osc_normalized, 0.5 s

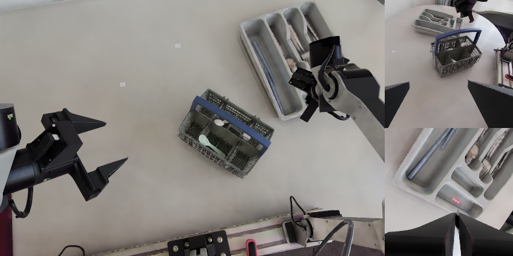R 343 -402 144, 24 -46 -86, 65 -58 49, 4. L 273 125 293, 28 -65 -70, -92 -40 1, 87. Camera 151 -11 761, 25 -5 -97, -19 -98 0

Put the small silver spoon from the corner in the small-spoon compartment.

[0.120, -0.209, -0.280, -0.097, 0.170, 0.220, 1.00, 0.000, 0.000, 0.000, 0.000, 0.000, 0.000, -1.00]
